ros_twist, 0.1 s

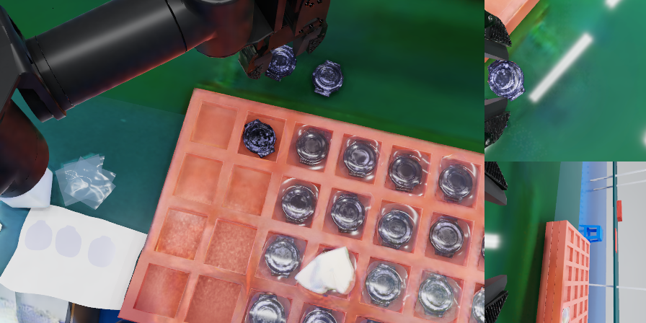R 477 -324 156, 92 28 -29, 28 -96 -3, 82. L 555 45 54, 0 0 -100, 66 -75 0, 47. Camera 205 19 813, 24 6 -97, 23 -97 0

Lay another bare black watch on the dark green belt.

right_twist: {linear: {x: 0.000, y: 0.000, z: 0.000}, angular: {x: 0.00, y: 0.00, z: 0.00}}
right_gripper: {position: 0.082}
left_twist: {linear: {x: 0.030, y: 0.002, z: -0.063}, angular: {x: 0.00, y: 0.00, z: 0.00}}
left_gripper: {position: 0.044}
